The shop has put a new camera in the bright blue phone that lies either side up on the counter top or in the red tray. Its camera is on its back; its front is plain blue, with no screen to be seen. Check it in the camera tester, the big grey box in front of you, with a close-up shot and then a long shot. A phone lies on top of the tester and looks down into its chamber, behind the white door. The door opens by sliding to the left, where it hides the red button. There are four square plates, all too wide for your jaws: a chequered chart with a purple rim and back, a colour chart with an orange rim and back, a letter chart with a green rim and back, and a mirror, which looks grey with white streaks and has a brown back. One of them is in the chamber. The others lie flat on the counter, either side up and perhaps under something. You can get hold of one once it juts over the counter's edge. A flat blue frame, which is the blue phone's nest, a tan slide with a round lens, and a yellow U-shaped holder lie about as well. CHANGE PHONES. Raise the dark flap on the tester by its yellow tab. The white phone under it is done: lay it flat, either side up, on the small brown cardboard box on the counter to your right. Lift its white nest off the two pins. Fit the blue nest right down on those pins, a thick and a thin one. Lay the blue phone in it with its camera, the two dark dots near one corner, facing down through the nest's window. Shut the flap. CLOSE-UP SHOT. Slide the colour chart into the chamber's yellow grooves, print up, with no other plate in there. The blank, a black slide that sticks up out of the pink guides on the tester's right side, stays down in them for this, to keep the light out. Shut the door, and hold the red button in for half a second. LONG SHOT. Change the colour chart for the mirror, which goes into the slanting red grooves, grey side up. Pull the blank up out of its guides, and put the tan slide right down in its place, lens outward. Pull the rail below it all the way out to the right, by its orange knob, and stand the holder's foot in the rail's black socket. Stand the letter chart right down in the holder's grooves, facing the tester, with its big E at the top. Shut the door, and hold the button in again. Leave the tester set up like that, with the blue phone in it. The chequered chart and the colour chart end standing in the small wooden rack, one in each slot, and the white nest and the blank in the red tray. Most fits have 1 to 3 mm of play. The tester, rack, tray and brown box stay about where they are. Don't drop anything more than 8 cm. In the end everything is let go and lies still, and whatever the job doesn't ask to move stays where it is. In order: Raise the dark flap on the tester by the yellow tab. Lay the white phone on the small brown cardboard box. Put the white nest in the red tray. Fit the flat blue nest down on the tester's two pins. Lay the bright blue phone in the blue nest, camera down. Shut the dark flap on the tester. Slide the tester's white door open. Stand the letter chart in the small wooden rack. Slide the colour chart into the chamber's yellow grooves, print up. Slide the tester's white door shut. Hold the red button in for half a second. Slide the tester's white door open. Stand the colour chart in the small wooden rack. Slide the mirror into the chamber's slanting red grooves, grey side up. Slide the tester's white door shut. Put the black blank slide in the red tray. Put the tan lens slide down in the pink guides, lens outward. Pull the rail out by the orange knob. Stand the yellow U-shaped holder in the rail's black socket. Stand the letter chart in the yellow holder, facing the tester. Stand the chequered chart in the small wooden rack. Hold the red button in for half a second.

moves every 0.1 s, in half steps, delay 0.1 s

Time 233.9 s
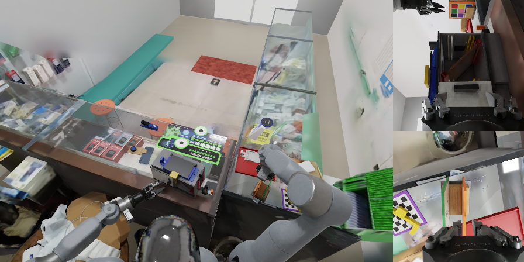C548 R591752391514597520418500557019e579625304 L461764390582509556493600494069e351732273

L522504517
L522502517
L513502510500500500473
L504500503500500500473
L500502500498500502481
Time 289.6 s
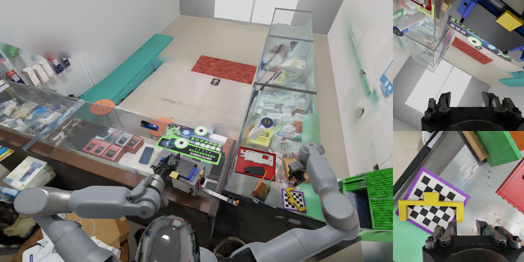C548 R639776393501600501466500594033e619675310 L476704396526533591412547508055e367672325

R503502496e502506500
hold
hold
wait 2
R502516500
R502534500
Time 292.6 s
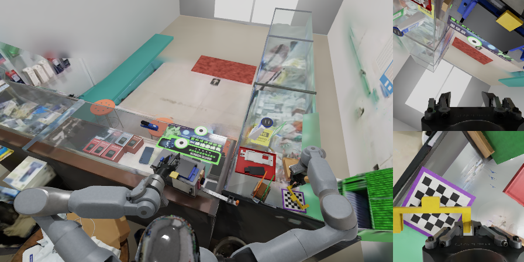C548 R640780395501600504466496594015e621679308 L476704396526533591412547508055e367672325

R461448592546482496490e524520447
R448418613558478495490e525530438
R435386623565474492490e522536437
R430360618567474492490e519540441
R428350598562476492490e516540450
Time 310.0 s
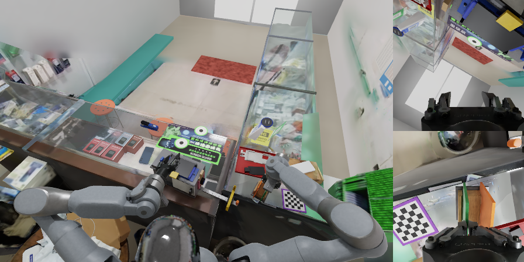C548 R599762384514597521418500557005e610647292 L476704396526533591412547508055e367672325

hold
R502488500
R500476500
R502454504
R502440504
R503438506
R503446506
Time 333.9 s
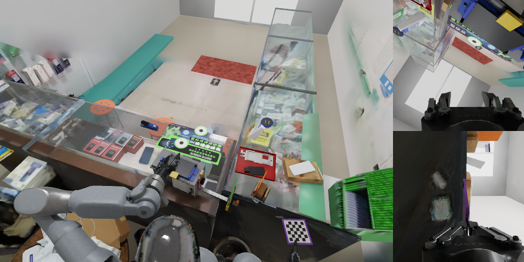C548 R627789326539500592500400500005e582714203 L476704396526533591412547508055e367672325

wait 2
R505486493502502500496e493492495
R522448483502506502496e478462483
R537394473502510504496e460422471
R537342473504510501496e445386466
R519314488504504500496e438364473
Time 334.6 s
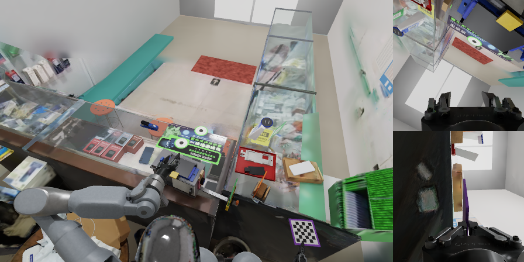C548 R633772321545500589503400498005e576702200 L476704396526533591412547508055e367672325

R491308509501496496496e434358488
R465326527499490494496e438366502
R452366534495488495496e449390510
R459422529496490497496e467430510
R478468517e487472506
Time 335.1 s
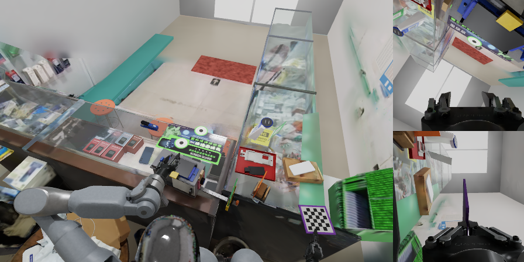C548 R627735325539500592500400500005e564675198 L476704396526533591412547508055e367672325

R493492505
hold
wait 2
R502500502498500500496e500498502
R508500501494500497496e500488504
R516496500487498494496e503472510
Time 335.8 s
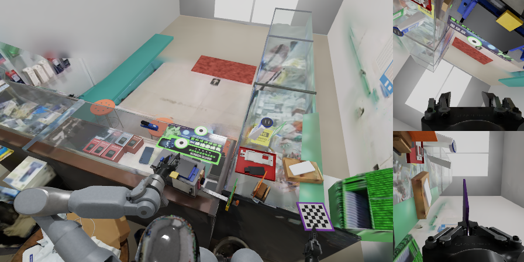C548 R627735326539501592499400502005e562670200 L476704396526533591412547508055e367672325

R524494501481496490496e504458518
R532492502474494487496e507446525
R537488505470492484496e508436533
R542484511463492480496e509426541
R542480517461490479496e508420551
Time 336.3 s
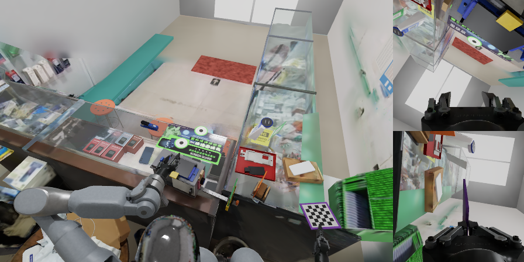C548 R635733327536519591488404525005e563657207 L476704396526533591412547508055e367672325

R537474526459488477496e510416561
R535472536455486477496e509414571
R526472549453484478496e510414579
R520472562453482476496e511418589
R507476574455480475496e510422599
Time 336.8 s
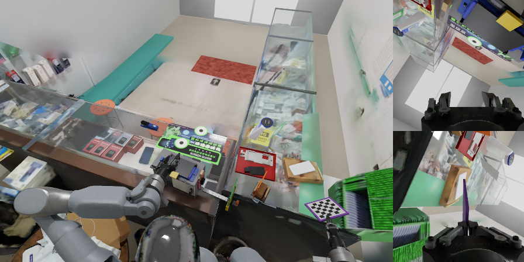C548 R642727336531548582467425557005e566637225 L476704396526533591412547508055e367672325

R492482584455480475496e509428606
R477494592455478477496e510436612
R462504597455476481496e510444616
R450518597458476483496e511454618
R437528596460474485496e509464618
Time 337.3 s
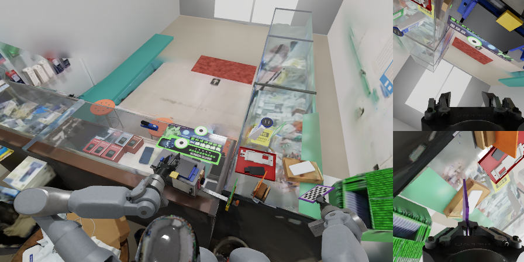C548 R636726358528572563444459572005e568622251 L476704396526533591412547508055e367672325

R425540590462474487496e508474616
R420546583464474488496e508482612
R412554571467476492496e509490606
R413556563469478494496e508498600
R416554551473478495496e507502588
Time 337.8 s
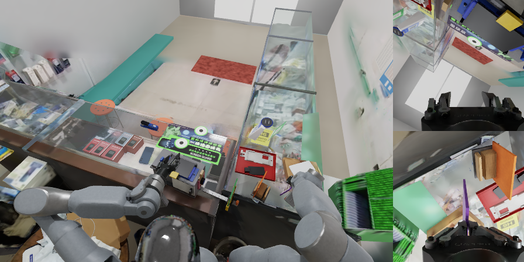C548 R616739376524587543427487567005e569617277 L476704396526533591412547508055e367672325

R422550540477480497496e505506576
R431546529482484498496e504508564
R442536521486488498496e504508552
R458526515490492499496e505508538
R475516511494494501496e503506524
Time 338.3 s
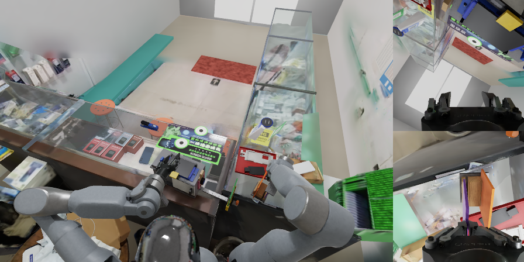C548 R600749382521592532419499558005e570619292 L476704396526533591412547508055e367672325

R493506507e501502510
hold
R502498504
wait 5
R500508498
R500518496
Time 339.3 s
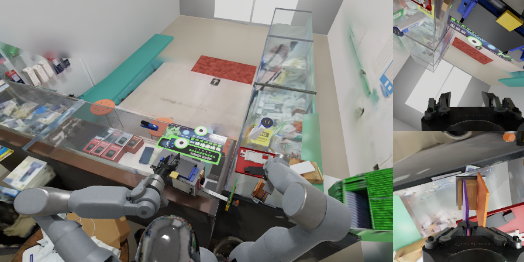C548 R599750383521593531418499557005e571619295 L476704396526533591412547508055e367672325

R500526496
R497528494
R498528496
R498528496
R498528496
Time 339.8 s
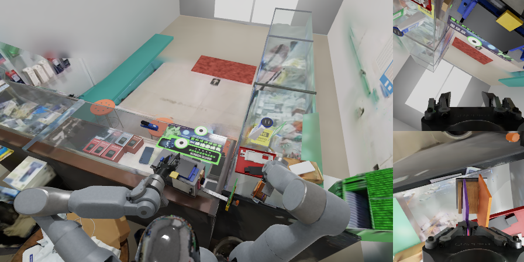C548 R599756383521593531418499557005e573621299 L476704396526533591412547508055e367672325

R498524496
R498520496
R498514498
R498510498
R498508498
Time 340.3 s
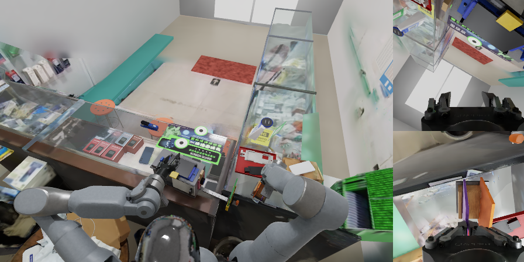C548 R599760383521593531418499557005e574622302 L476704396526533591412547508055e367672325

R498510498
R498512498
R498514496
R498510496
R498504496
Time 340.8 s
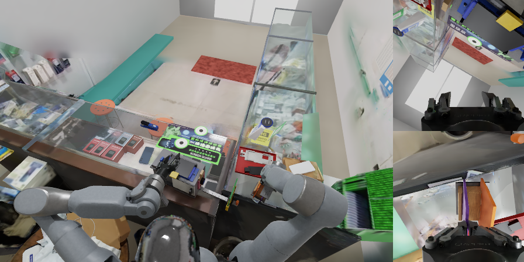C548 R599762383521593531418499557005e575623303 L476704396526533591412547508055e367672325

hold
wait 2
R500502500500500500514
R500500500500500500514
R500500500500500500512
hold
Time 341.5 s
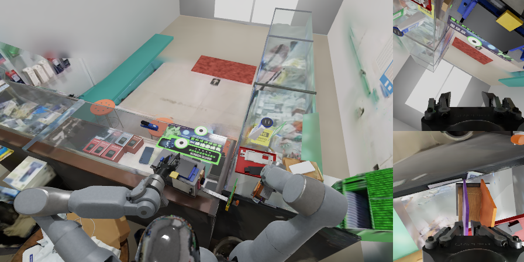C548 R599762383521593531418499557017e575623303 L476704396526533591412547508055e367672325

hold
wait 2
R498488496
R493476491
R492460487
R492456485
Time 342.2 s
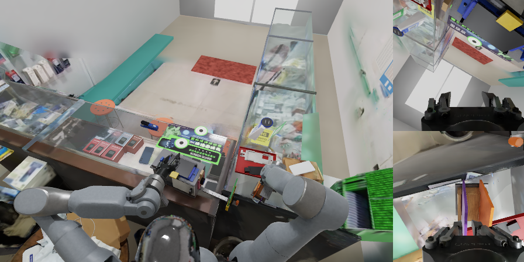C548 R597758381520593531418499557018e573621300 L476704396526533591412547508055e367672325

R495460489
R495468489
R499482492
R502492498e507500489
Re507502495
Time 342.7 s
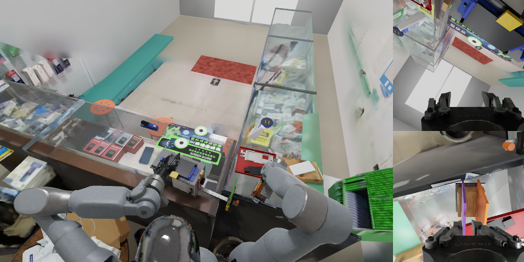C548 R597752379521593531418499557018e570619293 L476704396526533591412547508055e367672324

hold
hold
hold
L477500497499500494500
L453500496497502488500
L435504494494502485488
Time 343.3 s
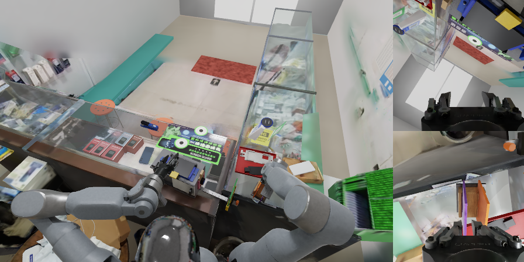C548 R596752379521593531418499557018e571619293 L471704396528533590414551508055e362676318

L433502494496502482488
L433502494496502482491
L431506493494504481488
L429506495493504479490
L425508497493502479493
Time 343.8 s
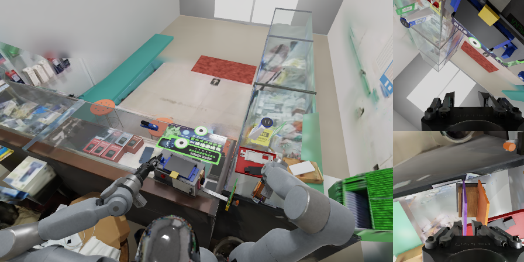C548 R596752379521593531418499557018e571619293 L454705395537532587425565508036e347692291

L456504499496500486500
L454510500496500484489
L445518497493504477489
L432522502491500477492
L440532503491502475487
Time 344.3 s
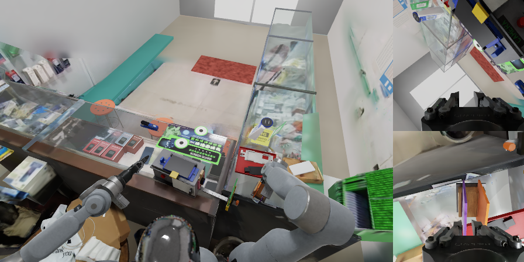C548 R596752379521593531418499557018e571619293 L440707394544529585437578506025e345702267

L444544501490504469489
L456538503491500479493
L472546503492500481491
L488560499493504473492
L482560502491502477500
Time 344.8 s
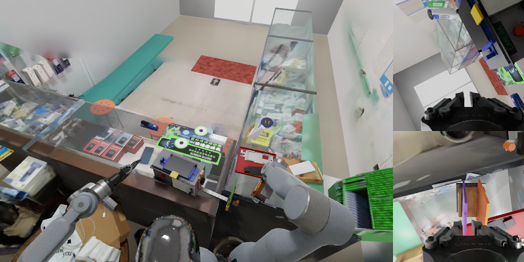C548 R596752379521593531418499557018e571619293 L433717394553522582457590503006e346705255

L494560503492502483494
L508564503494502481500
L512582502491502479500
L518578502492504483500
L523576503492502485500
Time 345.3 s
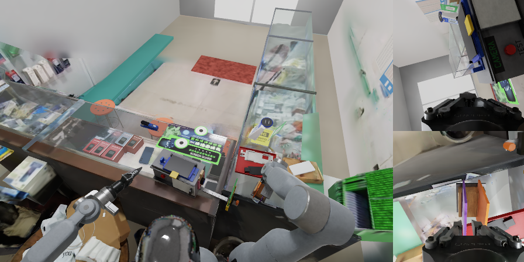C548 R596752379521593531418499557018e571619293 L434733395559517579473596499000e346703257

L527574503494502485500
L516550500495502493500
L516550502495502495500
L527556503497502490500
L536576500495502489500
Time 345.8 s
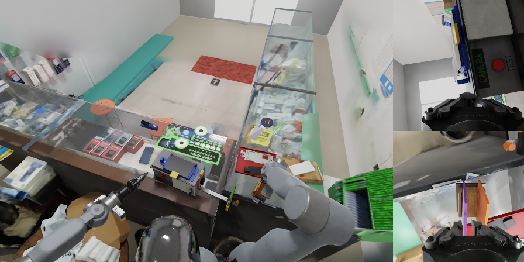C548 R596752379521593531418499557018e571619293 L441747395562513577483599496000e345701268

L518548502495500493500
L518542500495502495500
L520540501499500492500
L524548499497502494500
L518540500496502497500
